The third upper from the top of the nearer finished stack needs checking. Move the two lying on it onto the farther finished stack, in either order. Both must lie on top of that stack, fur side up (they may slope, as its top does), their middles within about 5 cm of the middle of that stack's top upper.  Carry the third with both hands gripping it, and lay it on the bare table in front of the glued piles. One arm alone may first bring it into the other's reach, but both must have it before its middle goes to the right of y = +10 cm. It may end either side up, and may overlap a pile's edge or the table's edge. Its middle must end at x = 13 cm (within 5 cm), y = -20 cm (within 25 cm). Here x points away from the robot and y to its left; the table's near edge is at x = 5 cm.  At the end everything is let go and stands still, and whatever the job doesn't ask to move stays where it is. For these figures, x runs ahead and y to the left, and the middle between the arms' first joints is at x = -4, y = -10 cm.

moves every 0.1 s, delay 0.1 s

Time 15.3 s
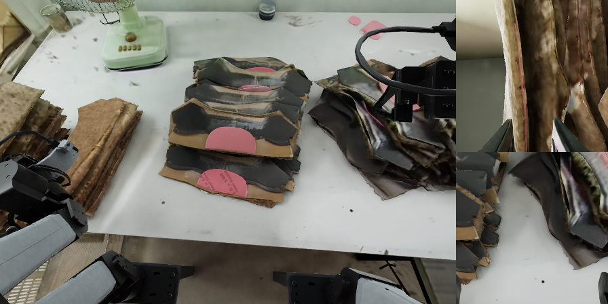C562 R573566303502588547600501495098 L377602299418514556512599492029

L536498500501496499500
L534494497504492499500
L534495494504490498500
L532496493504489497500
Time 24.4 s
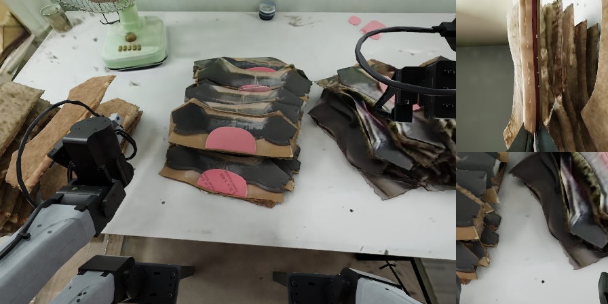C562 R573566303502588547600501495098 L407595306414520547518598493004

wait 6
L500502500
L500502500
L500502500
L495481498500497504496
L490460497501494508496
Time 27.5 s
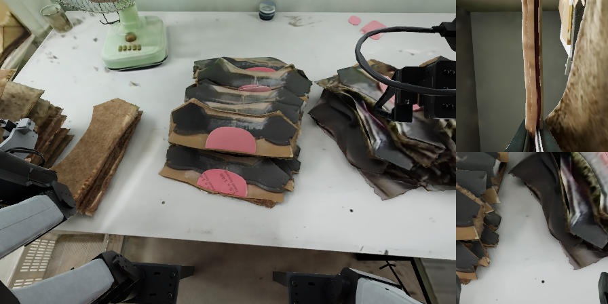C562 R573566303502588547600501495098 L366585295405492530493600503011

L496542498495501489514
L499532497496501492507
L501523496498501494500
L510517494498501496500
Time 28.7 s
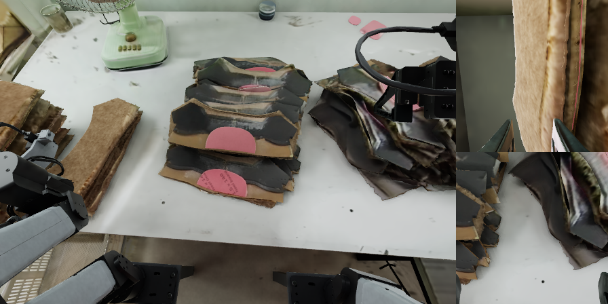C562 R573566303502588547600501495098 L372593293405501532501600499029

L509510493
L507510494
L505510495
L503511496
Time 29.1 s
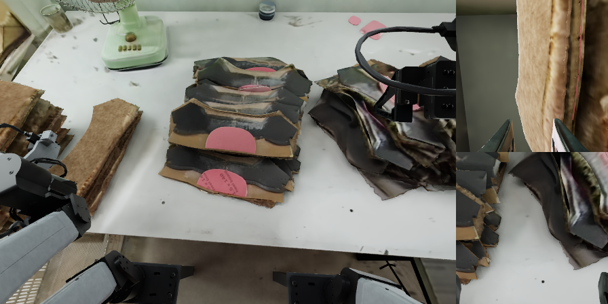C562 R573566303502588547600501495098 L375592292405501531501600500029

L502512496498499498500
L502512497498499498500
L502512497498500498500
L501510498498500498500
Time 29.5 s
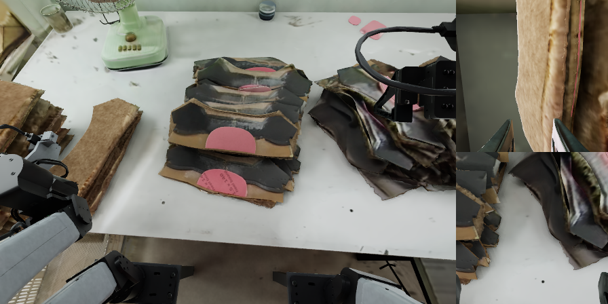C562 R573566303502588547600501495098 L375592291405501531501600499029

L500506499
L500504500
L500503500
hold
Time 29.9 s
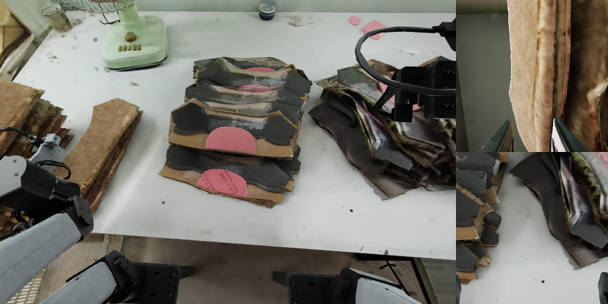C562 R573566303502588547600501495098 L375594291405503531502600498029

hold
hold
L512502508501505497500
L525504516502509495500
L533502519504512494500
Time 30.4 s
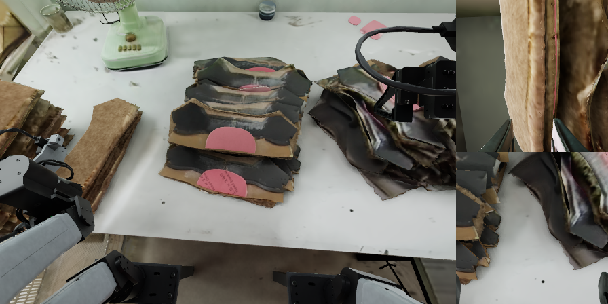C562 R573566303502588547600501495098 L378596292406506534505600496029

L534499519506511494500
L535501519507511493500
L533501518507510493500
L533502518507510493505
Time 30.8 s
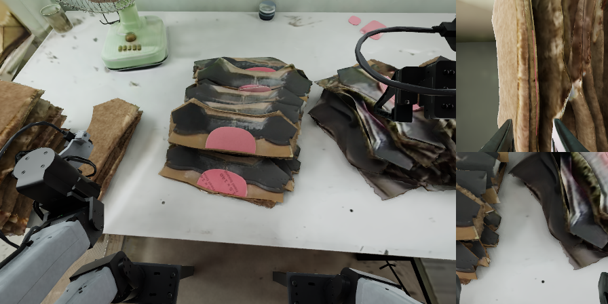C562 R573566303502588547600501495098 L390598300413512548512599497029

L534501518506511493505
L532501518506510493500
L533500519507510492500
L534499521507511492500
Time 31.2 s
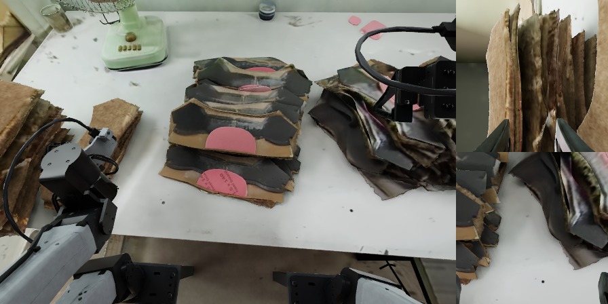C562 R573566303502588547600501495098 L402601306422517561520598497034

L533498521506511492500
L531503522506510492500
L531506524506510492500
L528507523506509492500
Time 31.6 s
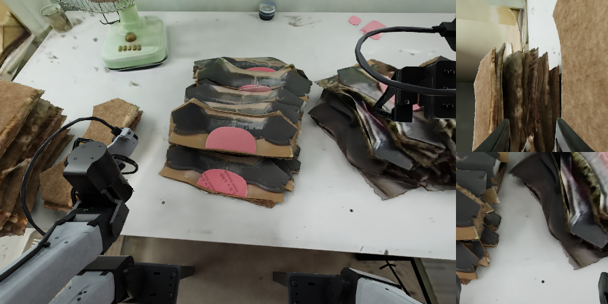C562 R573566303502588547600501495098 L412605311431521570526596496034

L520515517505507494500
L513521513505505496500
L509531507501504497500
L506527502497503498500
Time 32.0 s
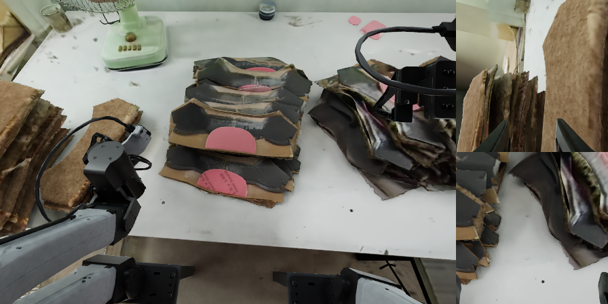C562 R573566303502588547600501495098 L419610317438519576532595502034

L505521502497503499500
L504514503
L504518503
L504517502
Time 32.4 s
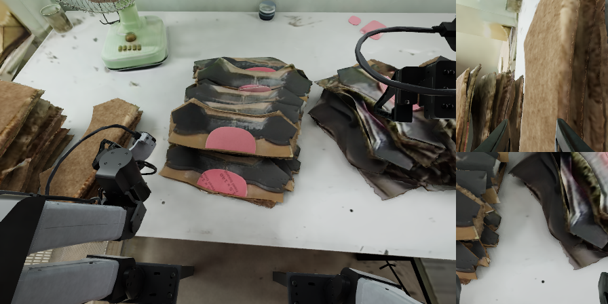C562 R573566303502588547600501495098 L419617318438521576533594501034

L503514502
L503511502
L503511502
L503510502
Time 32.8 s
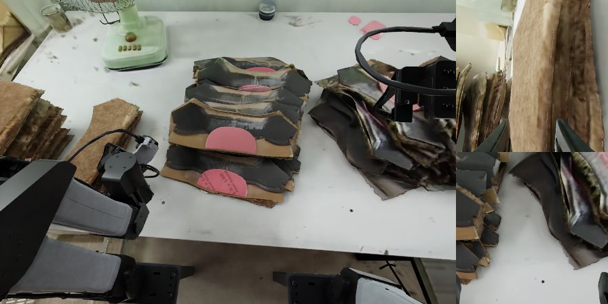C562 R573566303502588547600501495098 L420621318439521576533594500034

L503511502
L503507502
L503505502
L503501503
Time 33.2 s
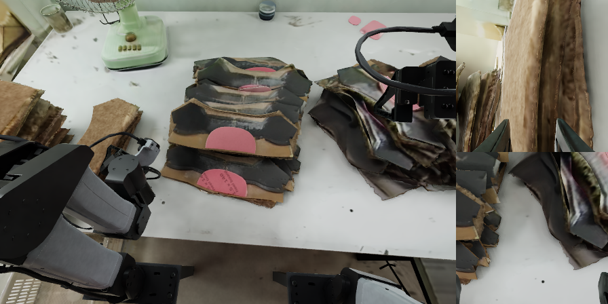C562 R573566303502588547600501495098 L420624318439522576533594499034

L503501503
L503501503
L503501503
L502500502
L502500502
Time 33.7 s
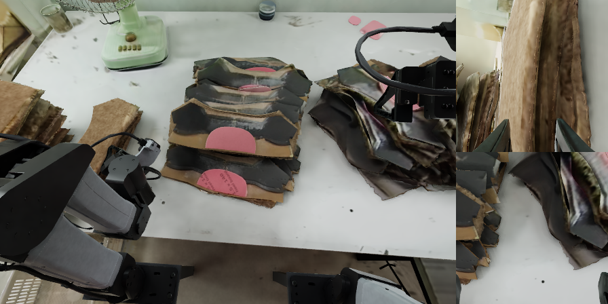C562 R573566303502588547600501495098 L420624318440522576533594499034

hold
hold
hold
R488502504498500508500 L497497503
R477503508497501516500 L493496506
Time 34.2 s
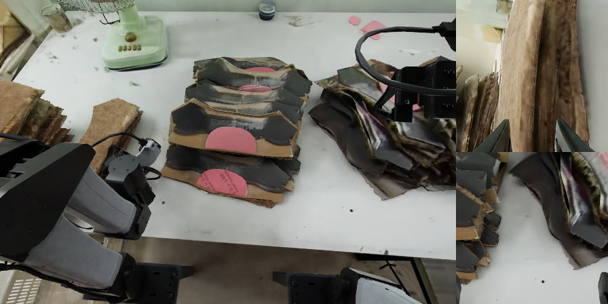C562 R573566303502588547600501495098 L420624318440522577533594498034

R467504513495502522495 L492495508
R461502515496502526495 L492493510
R458500515496502528494 L493491511503499501500
R458499514496503529500 L494492511503499501500
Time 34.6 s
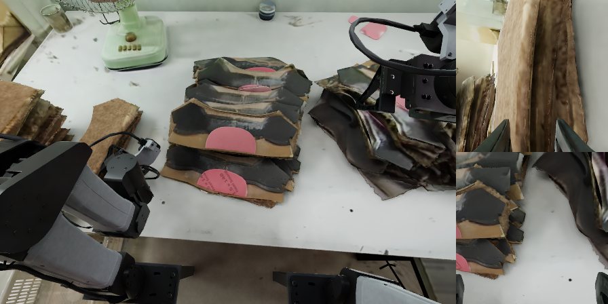C562 R566569306488590542598516493094 L420625319441524577534594496034

R456498514496503529495 L493494509
R456498514496503529500 L493495508
R456498515496502529500 L493495508
R456501514494502530500 L493495508
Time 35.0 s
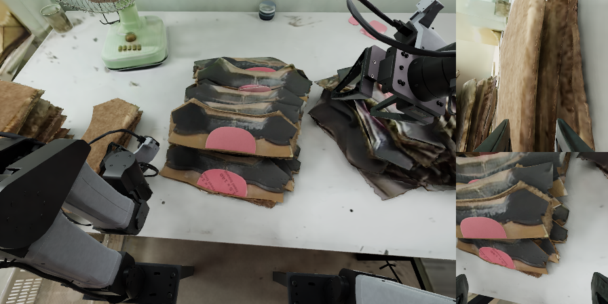C562 R553570310464585539589543489088 L419625320442523578534594497034

R456505512492502530494 L493496508
R456506512491502531494 L493496508
R456505511490501531495 L492496509
R456505509489501531500 L491496509
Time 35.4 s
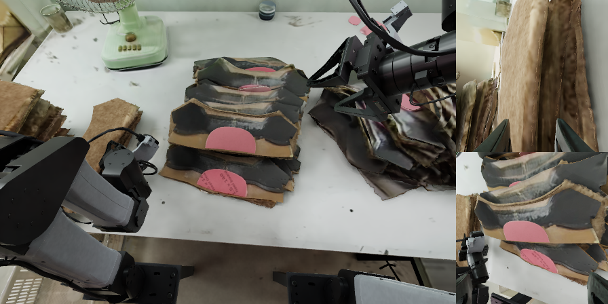C562 R542571316443573538575565486082 L418624322442523578534594498034

R457504509489501531495 L490497510
R457503507489501531500 L490496511
R457503506487501531495 L490496513
R456504504486500531500 L489496513
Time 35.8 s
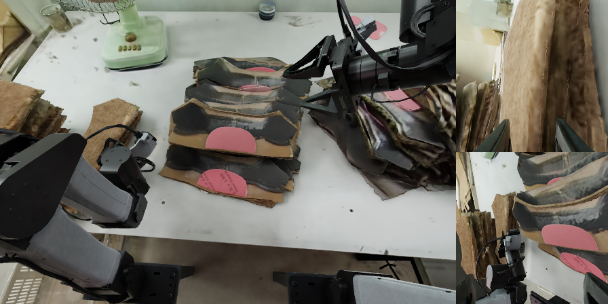C562 R530573322426556537554582484076 L416624324441522578534594499034

R455503504485500530494 L491497510
R454504502483500529500 L494497507
R466503496483499522500 L495498505
R467506495482499518500 L494495505500499501494
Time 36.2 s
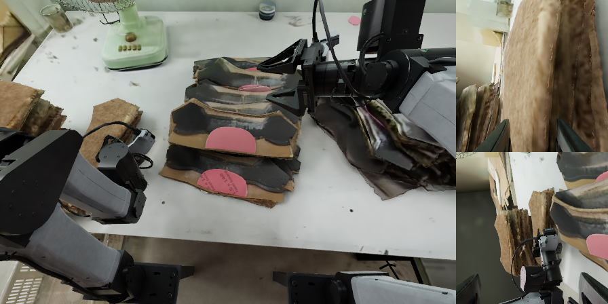C562 R517574327413535536531593482070 L415624326442523578534594498034

R465506502486500515500 L494493505500499501494
R464509502487499513500 L494490506
R464518504485500508500 L493483507503499501481
R464522509486501504500 L492478509504498501481
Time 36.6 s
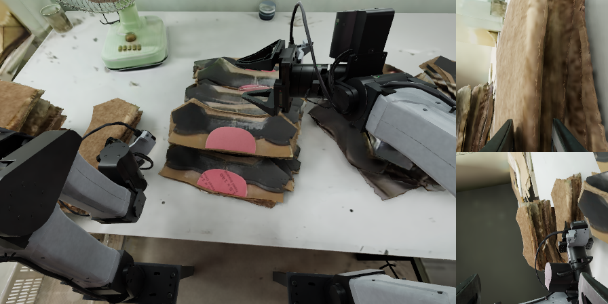C562 R505573328408523532517596478070 L415625325442526577534594495023

R467520510490502502500 L492478508504498501491
R481515508492503501500 L492472509505498501489
R493509506495503500500 L491468509505498501490
R498505504497503500500 L492457509505499500492
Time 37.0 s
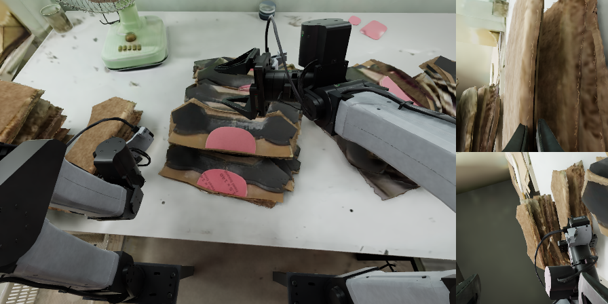C562 R496578330407523530514594470070 L414621327441525577534594495007

R498505503 L495453508504500500494
R498505502 L497461507505500500500
R498506502 L501461505506500500500
R498506501 L503462502505499500500
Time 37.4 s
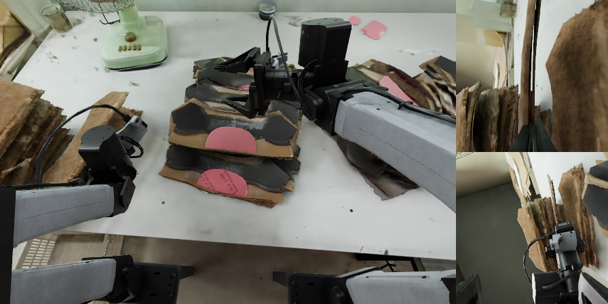C562 R496578331408523531513594469070 L414613327441526577534594494003

R499505501 L505456501507499500500
R499503500 L505455504509498500498
L503461504508497500498
L500466503507496500497
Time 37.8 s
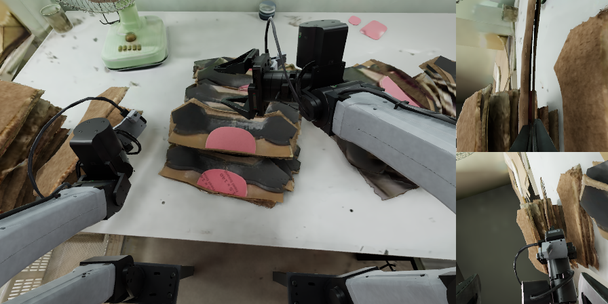C562 R496579331408524532513594468070 L416606327443527578534594492003

L499469502506496501497
L498469502507496501497
L498470502507497501497
L498470502506497500497
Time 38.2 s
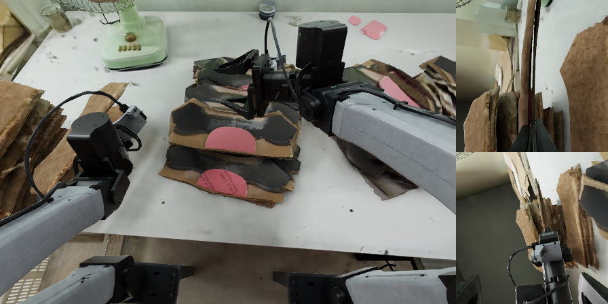C562 R496579331408524531513594468070 L417602327443527578534594493003

L499470503506497500497
L499471503507497500497
L498474503507496501497
L497478502506496501497
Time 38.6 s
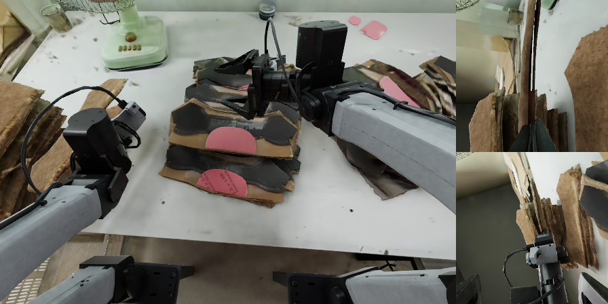C562 R496579331408524531513594468070 L418600327443526578534594493003

L496479501505496501497
L496479502505496500497
L496479502505497500497
L497482501506497500497
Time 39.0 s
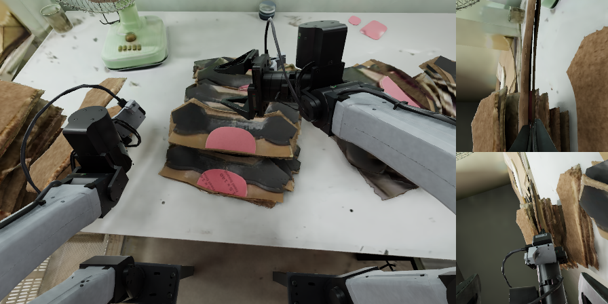C562 R496579331408524531513594468070 L418599327442526577534594493003

L498490500503498500497
L498497500
L499498500
hold
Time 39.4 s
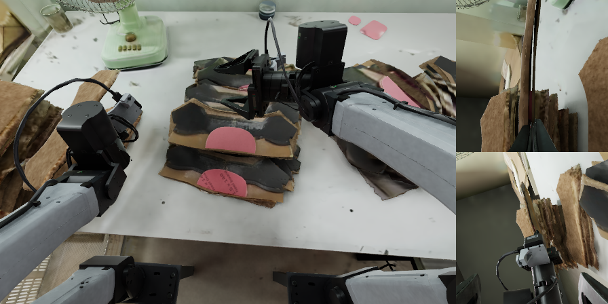C562 R496579331408524531513594468070 L417594327440522577534594499003

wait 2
L511489498499508500497
L523477496498516500497
L533467497500522500497
L539465500501527500497
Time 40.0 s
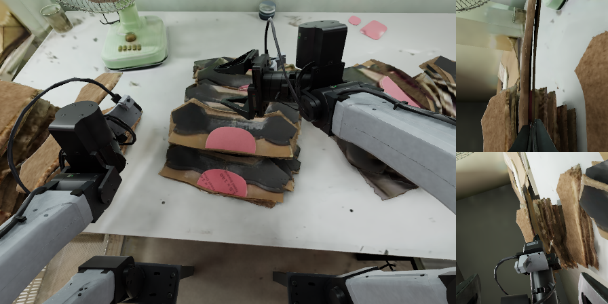C562 R496579331408524531513594468070 L419591325445525579534594494003

L542476500498529500497
L543484500497530500497
L545489500497530500497
L546491500497531500497
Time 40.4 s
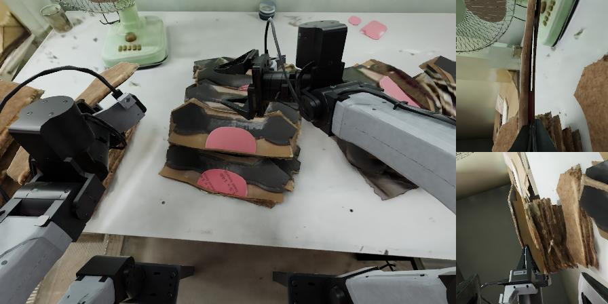C562 R496579331408524531513594468070 L429583323465527590533593485003

L547494499497531501497
L547494498497531501497
L545495496498530501497
L540495496498527500497
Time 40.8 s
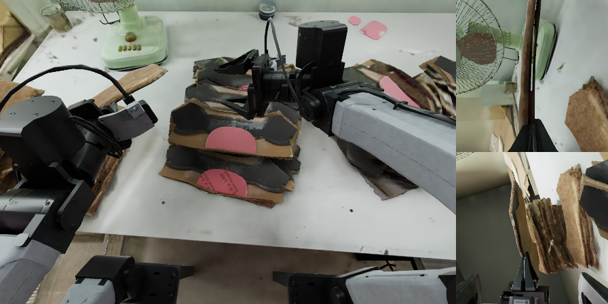C562 R496579331408524531513594468070 L441581321490531595529592473003

L535496497499524500497
L526497499499518501497
L522499498499515501497
L519499498499513501497
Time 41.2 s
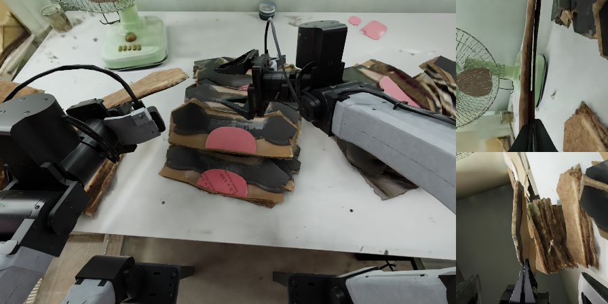C562 R496579331408524531513594468070 L448579320507532595525591467003

L519499498499513501497
L518498498500512501497
L518499498500512501497
L518500498499512501497
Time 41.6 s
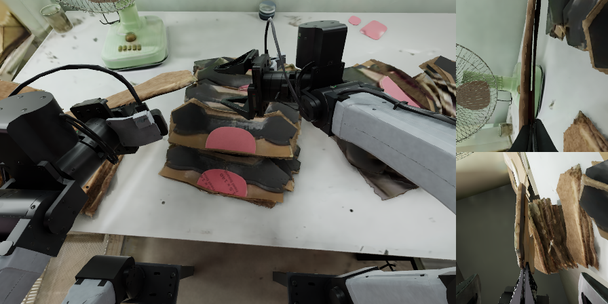C562 R496579331408524531513594468070 L452579319515533593522591464003

L517499497499512501497
L514499498500510500497
L511500499500508500497
L508501500500506501497
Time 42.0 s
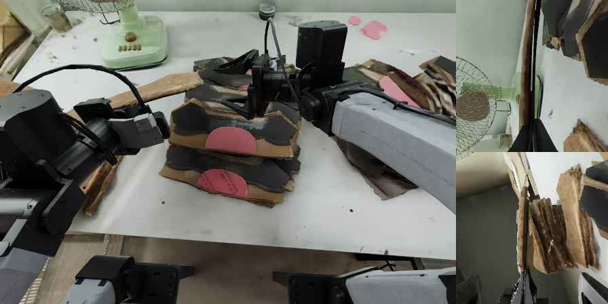C562 R496579331408524531513594468070 L454578319521533592520591463003

L507502500500505501497
L506501500500504501497
L506502501500504501497
L505501501500504501497
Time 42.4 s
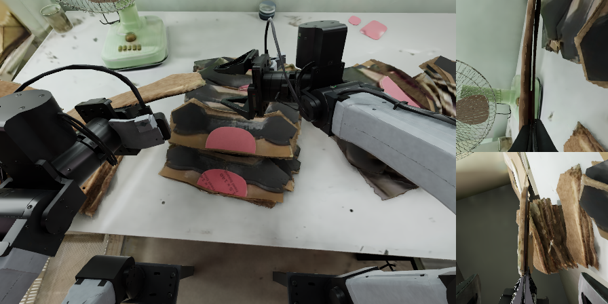C562 R496579331408524531513594468070 L455578318523533592519591462003

L504501500500503501497
L503499500
hold
hold
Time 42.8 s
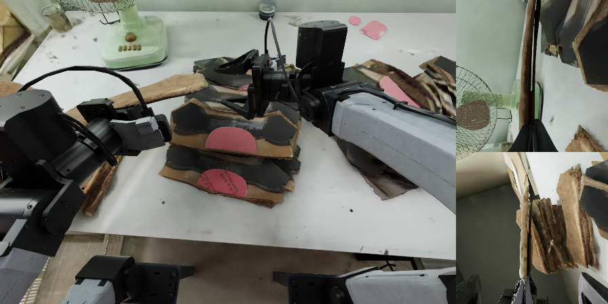C562 R496579331408524531513594468070 L457578318525533591517591462003

hold
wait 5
R492503504500500500493
R486505507500500500493
R483506509
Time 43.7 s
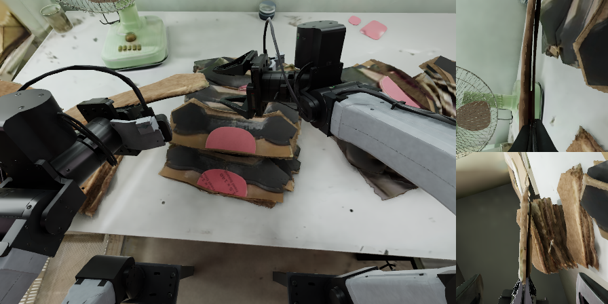C562 R494580331408524531514594469065 L457578318526533591517591463003

R489502509
R492495511501502500492
R492491511502502500492
R491490512503502500500
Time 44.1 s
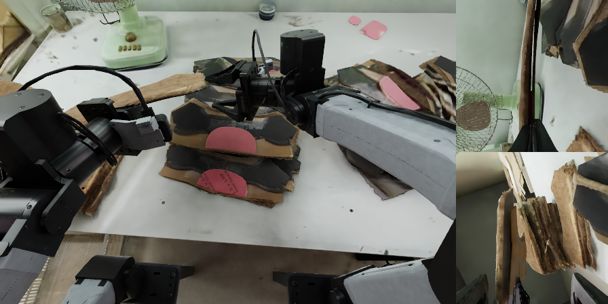C562 R490584332408526529515593465058 L457578318526533591517591462003

R492490511503502501500
R493490512504502501500
R493490512503502501500
R492490511503502501500
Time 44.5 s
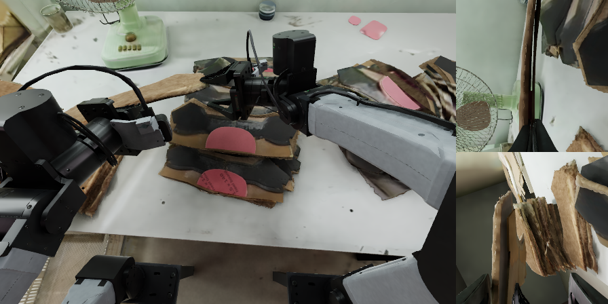C562 R487585333408526529515593465056 L457578318526533591517591462003

R494488510503502501500
R497487509503502501484
R499487509504502501484
R499487508504502501492
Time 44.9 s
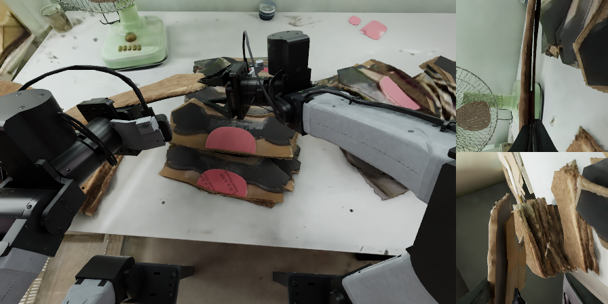C562 R486586334408525529515593465044 L457578318526533591517591462003

R500488507503502500500
R500489507503501500500
R500490506
R500496503501501500460
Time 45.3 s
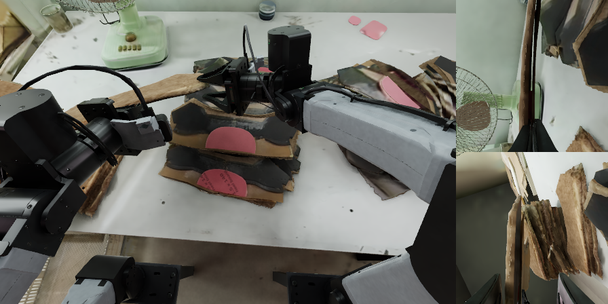C562 R485584335408524530514593467040 L457578318526533591517591462003

R501500501500501500460
R501502500499500500484
R501503500
R500503499
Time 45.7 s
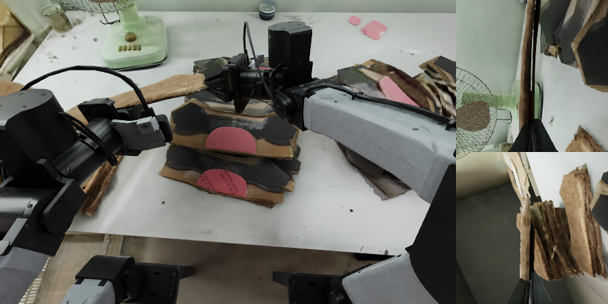C562 R485582336408524531513593467003 L457578318525533591516591462003

R500503500
R501503500
R501503500
R501503500
R500503500
R500502500
R501502500
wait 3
R512503490500501499498 L510502493498501499498
R524505482498503499498 L521503486497503499498
R532506472496504499498 L530504481496505499498
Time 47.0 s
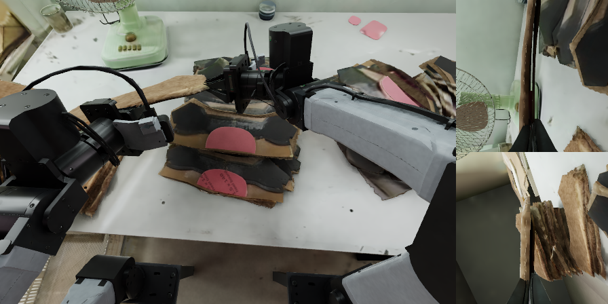C562 R487583335408524531513593465003 L458579318526535590516590460003

R524500477498503499498 L522500485499504499498
R524500477498504499498 L522500484499504499498
R529504475497504499498 L526503481497504499498
R534505470496505499498 L531505478496505499498
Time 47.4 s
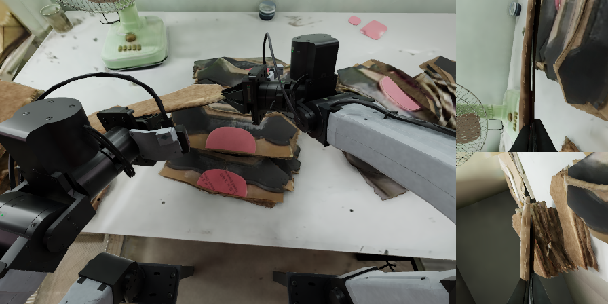C562 R496584328410527534513591461003 L467580313530538587516589456003

R524502478498503499498 L522503485498504499498
R523502478498504500498 L521502485498504500498
R528503475497504500498 L525503482497504500498
R533504470496505499498 L531504479496505499498
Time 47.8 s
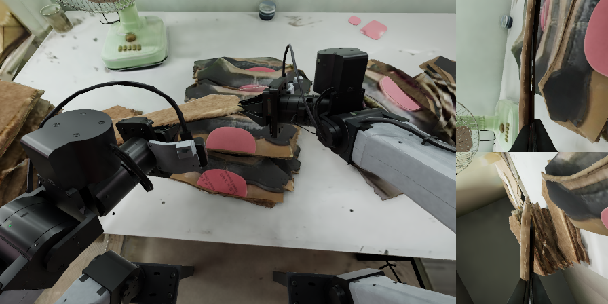C562 R506586322412530537512590457003 L476582307535541585515587452003

R523500478498503500498 L521501485498503500498
R522500479498504500498 L520499485498504500498
R527502475497504500498 L524500483497504500498
R534502471496506500498 L531500480497506500498
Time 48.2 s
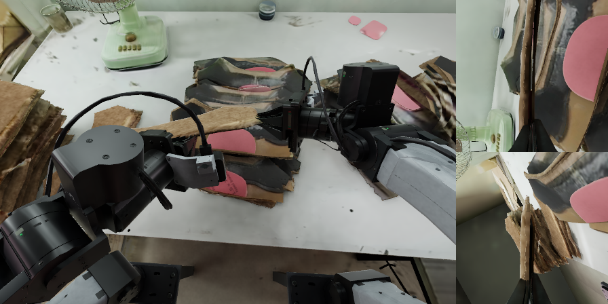C562 R515587314414533539512588453003 L484583301539543582515585449003

R523500479498504501498 L521498486499504500498
R522501480498503501498 L520500486499503500498
R526503476497504500498 L524503483497504500498
R532503471497505500498 L529503480497505500498
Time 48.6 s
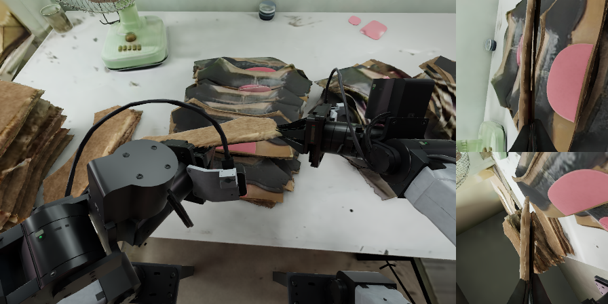C562 R524589307417536542511585449003 L493584296544545578513582445003

R521500480500503501498 L519500486498503501498
R518502480501503501498 L518504486499503502498
R522505477500503500498 L521508483498504501498
R527508472500504500498 L526511480498505501498
